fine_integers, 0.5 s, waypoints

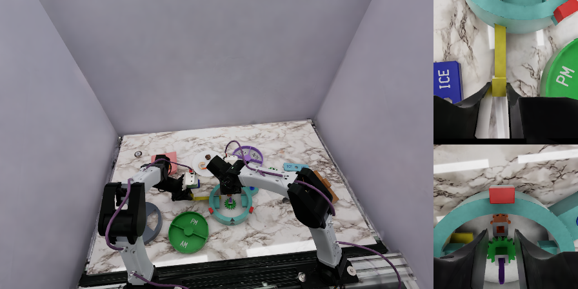R 343 -10 48, 46 -6 -89, -5 -100 4, 33. L 333 162 48, -4 -77 -64, -100 5 0, 15. Camera -100 73 882, 65 -4 -76, -9 -100 -2
34317,-993,4763,30044,-683,7336,3273,33347,16214,4765,16444,-17348,7751,1549

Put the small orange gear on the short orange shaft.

30154,-406,9963,30352,-372,7540,3262,33409,16196,4737,16407,-17314,7758,149
